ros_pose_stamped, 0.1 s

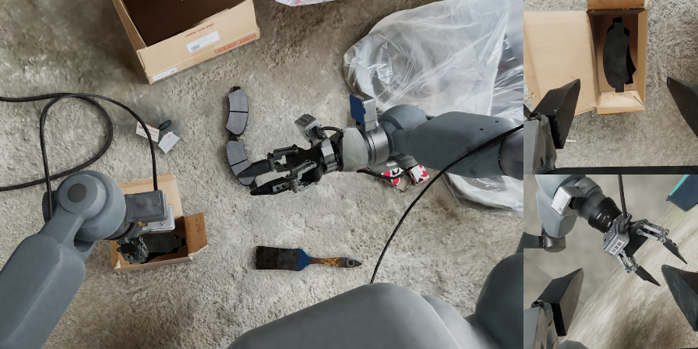R 340 -35 291, 0 99 17, 66 13 -74, 66. L 345 164 191, -2 -9 -100, -97 23 0, 70. Camera 108 32 1445, 20 -8 -98, -36 -93 0
right_pose: {position: {x: 0.3403, y: -0.0349, z: 0.2908}, orientation: {x: -0.603, y: -0.226, z: -0.269, w: 0.716}}
right_gripper: {position: 0.0665}
left_pose: {position: {x: 0.3446, y: 0.1643, z: 0.1913}, orientation: {x: 0.620, y: -0.783, z: 0.029, w: 0.033}}
left_gripper: {position: 0.0698}

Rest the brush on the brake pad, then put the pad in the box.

finished: true
